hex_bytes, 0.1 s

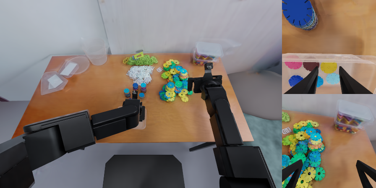R 302 511 386, 10 52 85, 99 -17 -1, 99. L -31 623 222, 0 100 9, 100 0 -5, 38. Base. Camera 641, 0 87 50, 100 0 0

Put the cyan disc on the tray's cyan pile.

8008008008008008000187DB82778A7F47CA7E49B6800800800
